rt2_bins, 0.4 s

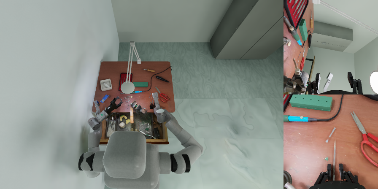R 456 -144 21, 65 14 -75, 21 -98 0, 21. L 430 142 165, 73 -68 4, 14 20 97, 69. Camera 25 -49 1140, 43 1 -90, 1 -100 -1

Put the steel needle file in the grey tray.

0 128 128 126 128 129 128 183 128 128 128 128 128 128 0
